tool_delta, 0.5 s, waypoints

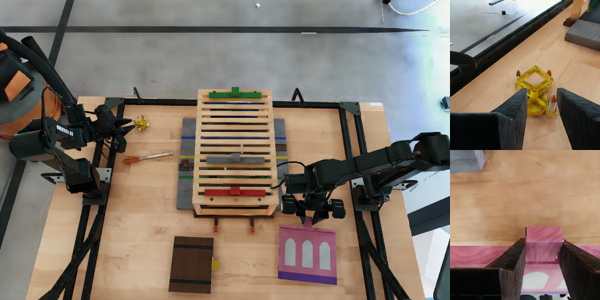R 265 990 195, -3 89 -46, 100 -2 -9, 26. L -345 988 549, 75 43 50, 55 0 -83, 24. Camera 1047, 0 91 41, 100 0 0

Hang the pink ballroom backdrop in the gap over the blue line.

R469498426513528472474 L500500500500500500501
